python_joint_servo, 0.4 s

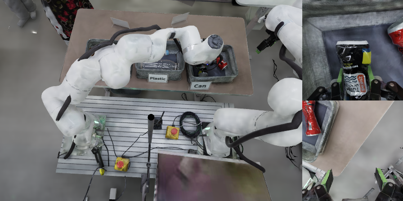R joints -1 -19 -19 -132 -6 114 -50, 417 -583 191, 0 0 -100, 58 -82 0, 87. L joints -49 47 -21 -71 29 125 -82, 383 -290 32, 21 -9 -97, 10 -99 12, 45. Camera -202 4 1004, 33 1 -94, 6 -100 1
right.servo_j([-0.021, -0.327, -0.340, -2.310, -0.112, 1.988, -0.867])
right.gripper.move(0.087)
left.servo_j([-0.858, 0.825, -0.371, -1.246, 0.506, 2.173, -1.432])
left.gripper.move(0.045)

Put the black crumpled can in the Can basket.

right.servo_j([-0.022, -0.327, -0.339, -2.310, -0.112, 1.988, -0.867])
left.servo_j([-0.856, 0.820, -0.369, -1.260, 0.508, 2.189, -1.436])
left.gripper.move(0.059)
